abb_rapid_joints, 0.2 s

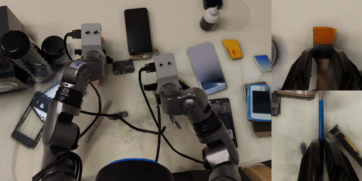R joints -42 -17 19 -1 81 66 -62, 315 -70 37, 51 9 -86, 17 -98 1, 6. L joints -64 23 -25 37 -66 55 42, 408 111 33, 55 2 -83, 1 -100 -2, 26. Camera 107 7 958, 19 0 -98, -2 -100 0
T_ROB_R: MoveAbsJ [-42.2,-17.2,19.0,-0.8,80.5,66.4,-62.0], vmax, fine, tool0;
T_ROB_R: g_MoveTo 6.5;
T_ROB_L: MoveAbsJ [-63.9,23.5,-25.1,37.4,-66.4,55.5,42.3], vmax, fine, tool0;
T_ROB_L: g_MoveTo 26.0;

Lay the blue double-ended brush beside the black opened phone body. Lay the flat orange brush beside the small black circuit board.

T_ROB_R: MoveAbsJ [-42.8,-17.1,18.0,-1.7,82.5,67.6,-63.8], vmax, fine, tool0;
T_ROB_R: g_MoveTo 0.0;
T_ROB_L: MoveAbsJ [-64.2,23.7,-23.9,36.3,-67.7,56.5,43.3], vmax, fine, tool0;
T_ROB_L: g_MoveTo 19.5;
